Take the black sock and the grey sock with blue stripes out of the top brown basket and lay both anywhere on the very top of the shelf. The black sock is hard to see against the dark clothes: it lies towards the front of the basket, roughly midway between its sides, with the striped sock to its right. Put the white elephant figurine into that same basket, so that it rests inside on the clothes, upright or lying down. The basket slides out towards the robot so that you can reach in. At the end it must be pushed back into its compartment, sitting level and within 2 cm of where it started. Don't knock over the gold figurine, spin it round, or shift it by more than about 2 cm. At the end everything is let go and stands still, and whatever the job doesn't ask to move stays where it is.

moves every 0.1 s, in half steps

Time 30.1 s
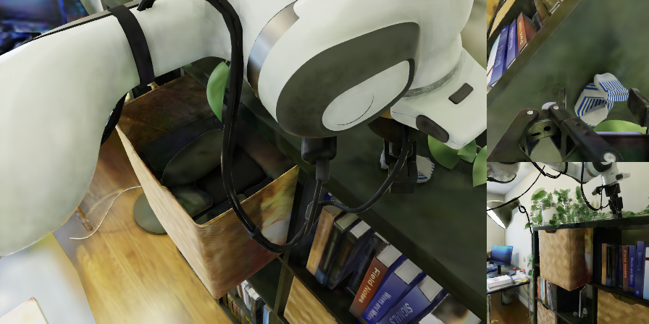C551 R557601331532593519512476596067e429567268

R454422491497492501520
R426404495496484500520
R409428509491474501518
R404458522488466502509
R410488527488466502500
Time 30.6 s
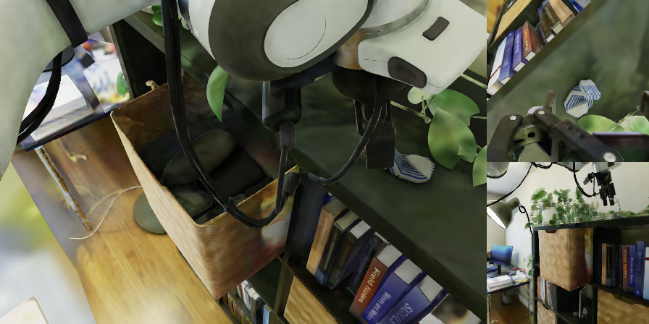C551 R543587332530593519501479598087e422564266

R415510527488464502500
R415518527486464503500
R417518521486464503500
R414514522487464501500
R412510524487462501500
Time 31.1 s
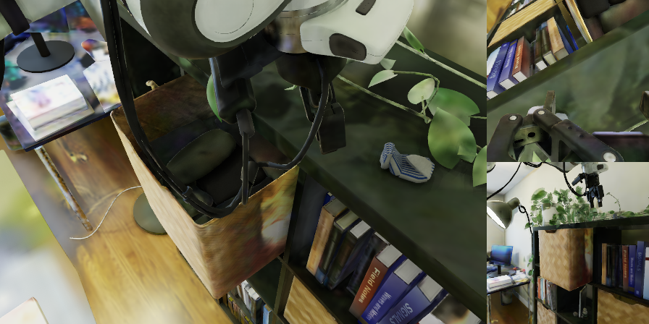C551 R529589338525595519483485597087e415562265

R415510521487464499500
R413508522487464501500
R411510521487462501500
R418508520487464499500
R417508521487464499500
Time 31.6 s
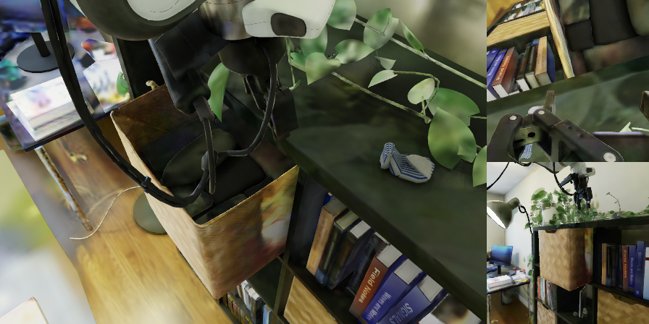C551 R510591344519597517460492591087e407560262

R414508522487462499500
R420508520487464499500
R421514523487464501500
R422520526487466501500
R423524528486466503500
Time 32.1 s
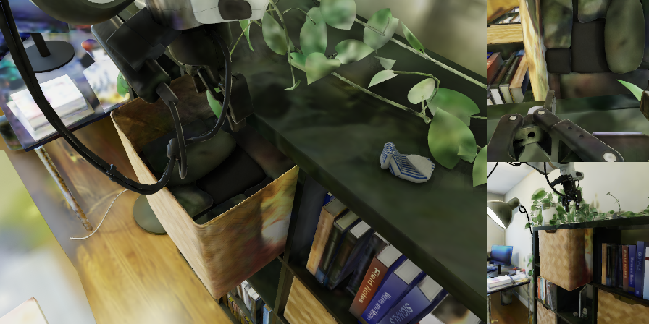C551 R496593349515598514444496583087e402559260

R430538531486470503500
R440548533485474505500
R446558536486478507500
R468544524490484504500
R480550526489490506500
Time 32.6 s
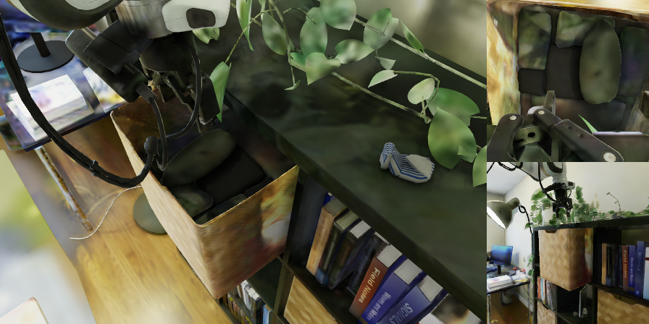C551 R481603356508599508432499573087e400559261

R490554528491492507500
R493558532491494507500
R497556533491496507500
R503540529494498504500
R505530528495500502500
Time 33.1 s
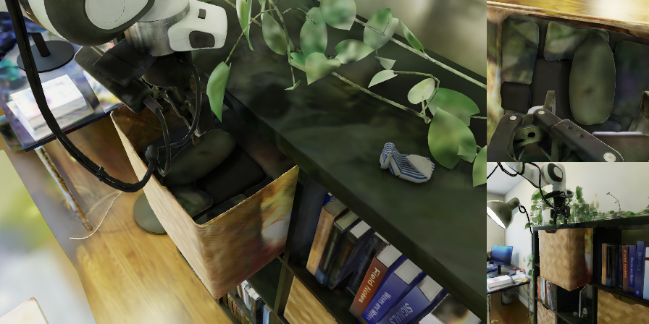C551 R477613359503600503430500571087e402560263

R508524527497500503500
R508520527
R509520525
R507518525497502501500
R507516525
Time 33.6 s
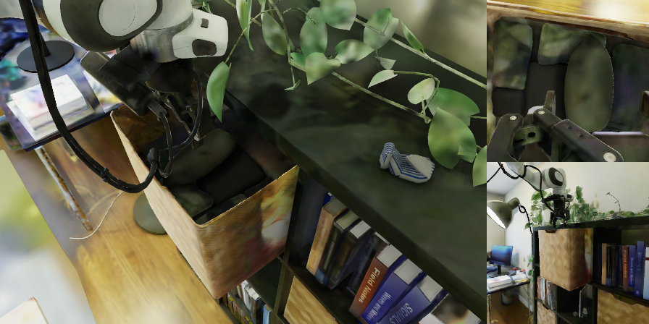C551 R476617360500600501430499571087e404560265

R509516525
R509516525498500499500
R512512523
R513506521
R516502520
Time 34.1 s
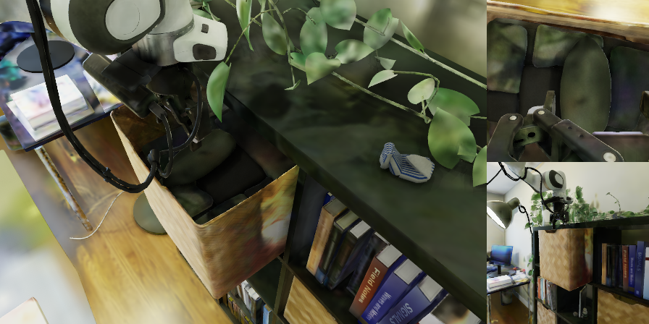C551 R475619361499600500429499571087e405560266

R516500518
R516498518
R516498518
R515498517
R512498514
R509496510
